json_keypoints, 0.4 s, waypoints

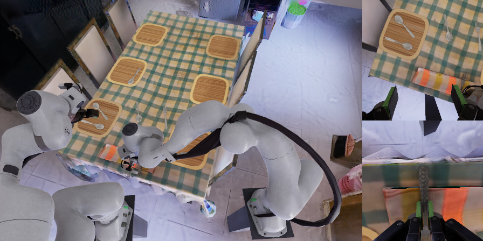R 239 251 30, -10 2 -100, 33 94 -1, 11. L 345 442 373, 44 0 -90, 0 -100 1, 88. Camera -157 43 1134, 51 -2 -86, -5 -100 -1
{"right": {"points": [250.8, 248.5, 149.5, 234.2, 236.5, 30.3, 244.4, 266.1, 30.0]}, "left": {"points": [291.9, 442.3, 480.9, 345.2, 388.0, 373.7, 344.8, 495.6, 373.0]}}

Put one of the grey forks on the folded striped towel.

{"right": {"points": [249.7, 248.4, 149.4, 229.4, 223.6, 30.0, 249.5, 279.6, 29.8]}, "left": {"points": [295.2, 438.1, 478.4, 347.5, 404.7, 370.4, 347.1, 471.9, 370.3]}}
